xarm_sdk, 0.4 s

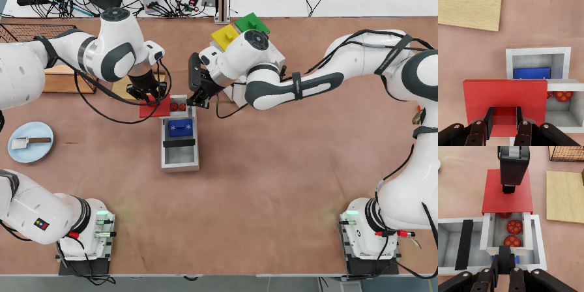R 390 122 207, -4 57 -82, 100 6 -1, 17. L 388 266 209, -12 -5 -99, 4 -100 4, 32. Camera -90 27 1044, 34 0 -94, 0 -100 0
right.set_servo_cartesian([390.1, 121.9, 206.9, -179.5, -34.9, 93.3])
right.set_gripper_position(160)
left.set_servo_cartesian([387.8, 265.5, 208.6, 177.6, 6.8, 2.2])
left.set_gripper_position(307)

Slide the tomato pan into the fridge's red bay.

right.set_servo_cartesian([392.5, 122.1, 206.8, -179.6, -34.9, 93.3])
right.set_gripper_position(2)
left.set_servo_cartesian([389.0, 226.3, 205.4, 176.6, 6.3, 2.0])
left.set_gripper_position(4)
